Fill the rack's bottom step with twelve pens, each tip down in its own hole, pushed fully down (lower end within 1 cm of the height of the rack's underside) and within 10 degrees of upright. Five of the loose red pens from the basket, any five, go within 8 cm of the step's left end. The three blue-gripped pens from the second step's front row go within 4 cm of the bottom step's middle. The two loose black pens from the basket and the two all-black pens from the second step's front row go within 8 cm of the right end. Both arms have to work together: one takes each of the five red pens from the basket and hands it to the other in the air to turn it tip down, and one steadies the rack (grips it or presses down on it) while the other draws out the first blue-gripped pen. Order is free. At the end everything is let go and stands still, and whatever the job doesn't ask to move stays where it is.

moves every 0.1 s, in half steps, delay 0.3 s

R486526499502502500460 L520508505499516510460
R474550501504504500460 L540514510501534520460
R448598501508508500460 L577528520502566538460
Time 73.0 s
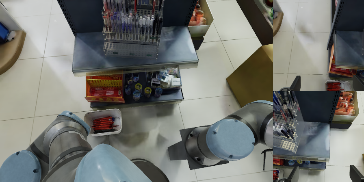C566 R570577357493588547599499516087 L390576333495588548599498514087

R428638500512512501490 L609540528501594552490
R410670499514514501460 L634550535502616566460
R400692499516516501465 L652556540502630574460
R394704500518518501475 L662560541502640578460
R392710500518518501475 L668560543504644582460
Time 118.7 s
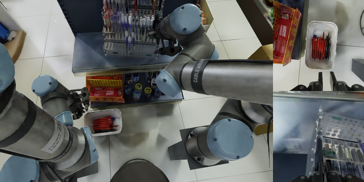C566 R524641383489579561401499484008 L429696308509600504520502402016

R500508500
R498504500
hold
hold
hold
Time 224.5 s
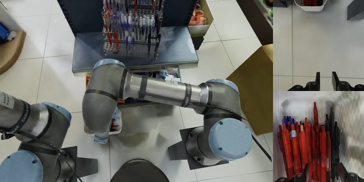C566 R432796309501598482508482402053 L355699287501600500515500401024

R504474500504498500490
R506448500506498500490
R510402505510496501490
R512364507512494501490
R520342509514496503500 L520514507498500500500
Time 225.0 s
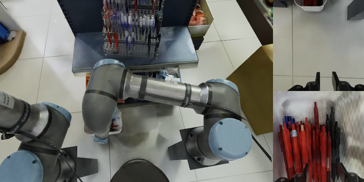C566 R432795309501599483508483402053 L355699287501600500515500401024

R526332509512498503500 L541530514494502500500
R542336510508504506500 L581558528490502499500
R557340513504510508500 L616580538486504499500
R581346516495518512500 L644600548484504499500
R601350519489526513500 L663612553482504499500
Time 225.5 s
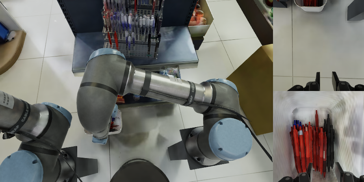C566 R434776310501599489510489401043 L357700288501600500515500401024

R621346522483532517500 L675618555480504499500
R635340523481538519500 L681622558480504499500
R645336526479542523500 L681622556480506497500
R651332526477544523500 L677622556480506499500
R655330524475544523500 L667624553482506499500
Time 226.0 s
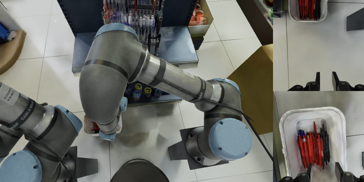C566 R448750313492599486499486401043 L380717296501600490512490401024

R657328524475544523500 L658626550482504499500
R657328524475544525500 L640638546484504499500
R657328524475544525500 L626648541486502499500
R657328524475544525500 L602660534490502499500
R657330524475546525500 L585672529492502500500
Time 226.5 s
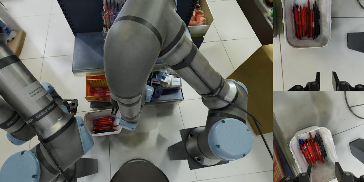C566 R468727317478595479481474405043 L403733304502598482510482402024

R657330528477546525500 L565680523
R657330530477546525500 L551686521
R652330538477546525500 L539672516
R650330546475548525500 L529658514
R645332560475550527500 L522626509
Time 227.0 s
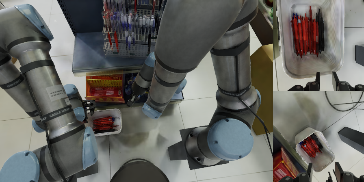C566 R491701322461588474464459416043 L418757310502597476508476403024

R642334572475552527500 L516600507
R632340583477552527500 L512566505
R623346593479550527500 L508540502
R607364588481546525500 L504522500
R594380583483540523500 L502510500
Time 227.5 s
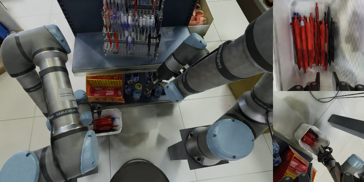C566 R513676330444579475451444433043 L422779312502597476508476403024

R573406566487532517500 L502506500
R555426553489526513500
R536450536493518510500
R521470521496510506500
R511484511498506504500
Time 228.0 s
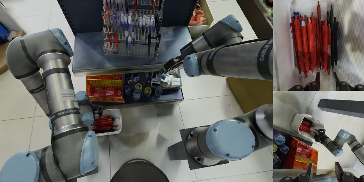C566 R528657343430569482445432451043 L423783312502597476508476403024

R506492506
R504496502
hold
hold
hold
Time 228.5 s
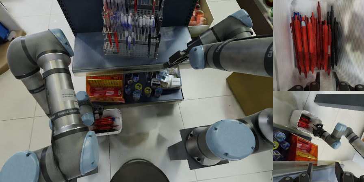C566 R532652346427567485445429456043 L423783312502597476508476403024

hold
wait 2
L512516493502500500489
L525534487504500500489
L541556478496500500489
L554574473486500499490
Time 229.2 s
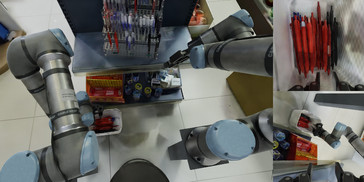C566 R532652346426566485445429456043 L423783312502597476508476403024

L554578471476500497500
L554578471470500496500
L541572476474498497500
L531566482482498499500
L519556487488500499500
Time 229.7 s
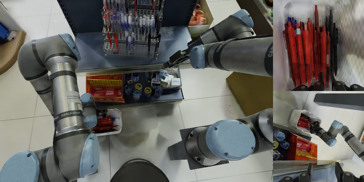C566 R532652346426566485445429456043 L429792309503596471508470405013

L510548493494500500500
L506536494
L504528496
L502520496
L502516496
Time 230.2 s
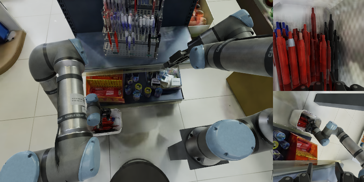C566 R532652346427566485445429456043 L433800308503593463508463407013

L502512498
L502508498
L502506498
L502504496
L502504496
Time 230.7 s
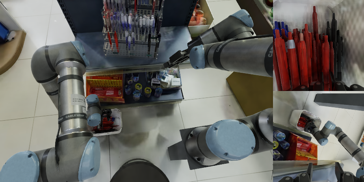C566 R532652346427566485445429456043 L433803307503593463508463407013

L500502496
L500502496
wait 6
L500500498500500500486
L500500498500500500486
L500500498500500500486
hold
L500494500500500500492
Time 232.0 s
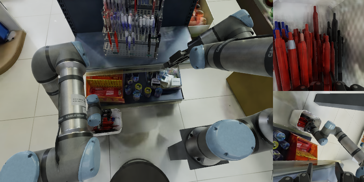C566 R532652346427566485445429456043 L433803307503593463508463407013

L500490502500500500492
L500492504500500500492
L500492504
L500494504
L500496502
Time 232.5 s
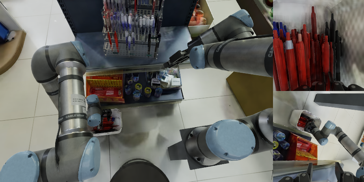C566 R532652346427566485445429456043 L433802307503593463508463408008

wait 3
L500486504
L500476506
L500452504
L500430500504500500492
L500402506512498501492
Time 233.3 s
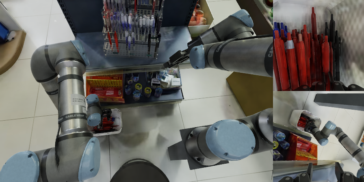C566 R532652346427566485445429456043 L433801307503593463508463408008

L499382512522496503492
L503348520534494502492
L507322526544490502492
L521302525548486499492
L533290522548482495492
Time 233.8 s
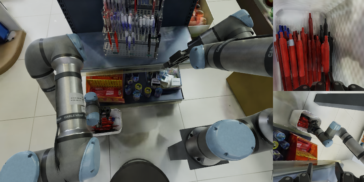C566 R532652346427566485445429456043 L433790308503594467509467406008

L553284519547478486492
L569282516543476482492
L591288517539474476492
L607292520536472472492
L627304527530472468492
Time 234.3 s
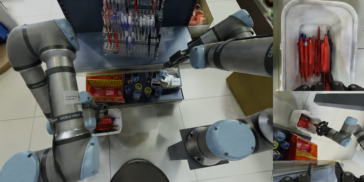C566 R532652346427566485445429456043 L438757312508599492517491402008

L640314534526472465492
L654324540522472463492
L662332543520472461492
L668338545518472461492
L670340545518474459492
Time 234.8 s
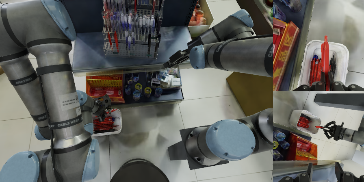C566 R532652346427566485445429456043 L453730316521597510529503405008

L672340547518474459492
L672340547516474459492
L672338549516474459492
L672338549516474459492
L670338551516474459492
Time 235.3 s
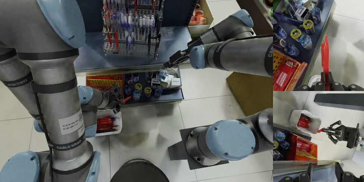C566 R532652346427566485445429456043 L478706323537590524544506410008

L670340551516474461492
L657344554514478467492
L645350560511482473492
L623366559507488480492
L605380560505492488492
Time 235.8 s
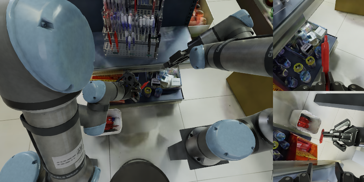C566 R532652346427566485445429456043 L503682331550578537557503418008

L581404550502496494492
L562424541
L541448528
L525468519
L513482511
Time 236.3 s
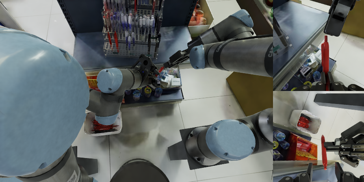C566 R532652346427566485445429456043 L521663339555571544562500422008

L506492506
L502496504
hold
hold
hold
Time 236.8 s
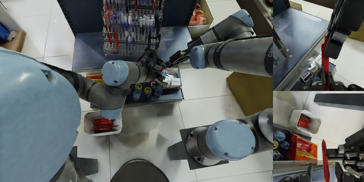C566 R532652346427566485445429456043 L525658342555571544562500422008

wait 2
R498498500500500500460
R496496498500500500460
R494496498500500500460
R492494496
R494496496500500500471
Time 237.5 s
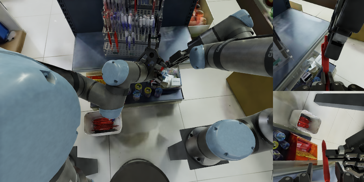C566 R532652346427566485445429456043 L525658342555571544562500422008

R496498496500500500487
R496498496500500500490
R498498496500500500490
R498500498500500500490
hold
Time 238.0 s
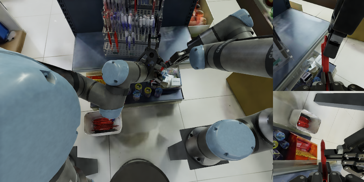C566 R531651346427566486445429456010 L525658342555571544562500422007

hold
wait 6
L500502498500500500517
L498500498500500500517
L485500487500500500517
L471500476500500500517
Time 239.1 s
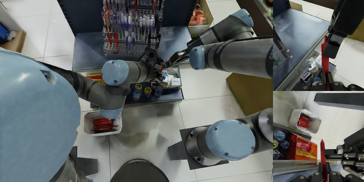C566 R531651346427567486444429456010 L525658342555571544562500422007

R476492505502504492490 L450504463500502502507
R453484514505510486490 L434508454
R410468527509520472490 L418522452495506510500
R376454539514530461490 L406536451493510514500
R343442550519536451490 L381558448489518525500
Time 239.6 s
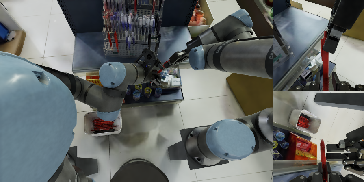C566 R530651346427567486444430456010 L522658340555571544562500422024

R323432559523542445490 L359578444486522533500
R308424564527546443490 L337592439482528539500
R300418565527548441490 L323602434480530543500
R302418562527548443490 L315608430480532545500
R305418560527546443490 L310610428480532545500
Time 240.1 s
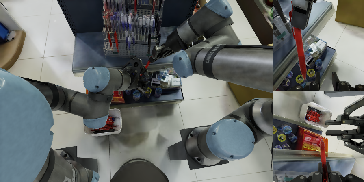C566 R512646352443582500424447461010 L506665333550578538557503418024

R323426553525540449490 L308612428477534547500
R341434546523536453490 L306612428477534547500
R365444545520530459490 L313610430478532545500
R385454544516526465490 L319606432480532545500
R409470557514522471490 L339594437482528539500
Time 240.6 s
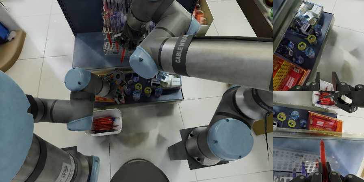C566 R481634362476594523404480479010 L475683322533592520540506409024

R426482568511518477490 L359582444482524535500
R452498582509512484490 L388564458487520527500
R471508589505508488490 L414548467489514521500
R486514583502504494490 L443532479493510514500
R496516576 L467520486496506508500
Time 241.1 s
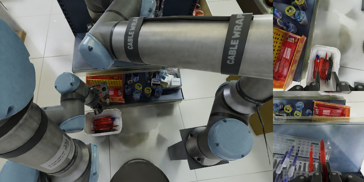C566 R466629370494595531401498490010 L450697313514599508525504403024

R501512554 L482510493
R500506536 L492506496
R501502520 L496502498
R499500510
R500500506
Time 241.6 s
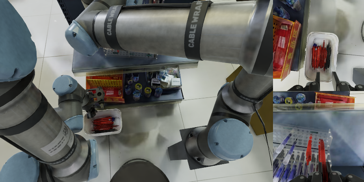C566 R465631380498595532400500492010 L444701311509600504521502402024

R500498504
hold
hold
hold
hold
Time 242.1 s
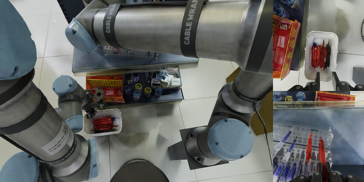C566 R465631382498595532400500492010 L443701311509600504521502402024

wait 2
R500512500
R500524500
R502540500
R502552500
R502560500
R502566500
R502568500
